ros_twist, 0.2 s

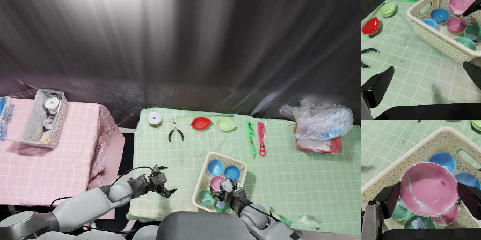R 300 -124 139, 52 32 -79, 51 -86 -1, 82. L 308 83 159, 33 -63 -70, -88 -47 0, 100. Camera 73 36 1485, 37 2 -93, 5 -100 0

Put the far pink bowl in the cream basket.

right_twist: {linear: {x: 0.003, y: 0.033, z: -0.001}, angular: {x: 0.00, y: 0.00, z: 0.00}}
right_gripper: {position: 0.060}
left_twist: {linear: {x: -0.003, y: 0.019, z: 0.001}, angular: {x: 0.00, y: 0.00, z: 0.00}}
left_gripper: {position: 0.100}
